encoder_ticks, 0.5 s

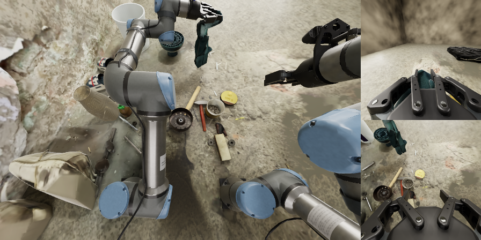R joints -72 -54 -113 -77 81 15, 376 -323 401, 45 -3 -89, -2 -100 2, 88. L joints -93 -144 -43 -42 17 48, 835 -178 366, 13 -96 -23, -99 -14 -1, 37. Camera 77 14 769, 40 0 -92, 0 -100 0
1224,1428,761,1174,2969,2224,88,987,407,1556,1569,2246,2591,37

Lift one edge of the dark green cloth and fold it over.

1224,1428,761,1174,2969,2224,88,944,362,1610,1601,2242,2544,0
